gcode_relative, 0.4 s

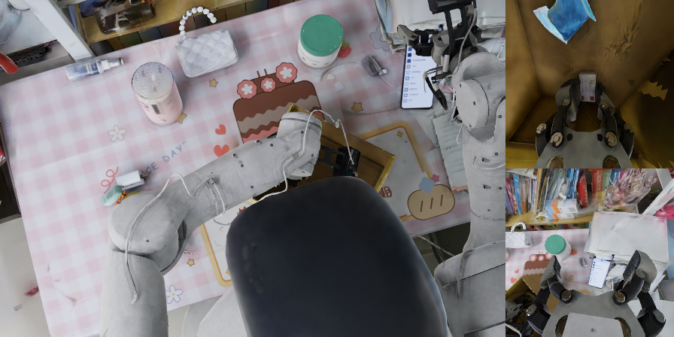R 456 -424 255, 82 -6 -57, -8 -100 -1, 120. L 306 -121 26, -4 -7 -100, -85 53 0, 24. Camera 135 40 1337, 15 -6 -99, -34 -94 0

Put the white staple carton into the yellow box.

T2 G91 G1 X0.5 Y0.7 Z2.4 A0.0 B0.4 C-0.1 S63.4
